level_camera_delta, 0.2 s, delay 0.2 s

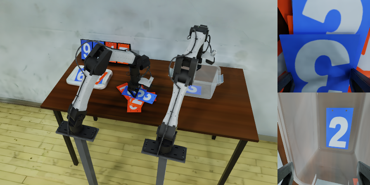R 317 755 1051, 9 97 23, -22 24 -94, 86. L -17 919 1006, 6 100 -4, -30 -1 -95, 75. Camera 943, 0 68 74, 100 0 0

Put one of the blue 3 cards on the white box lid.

R500500500500500500500 L500498501501500500494
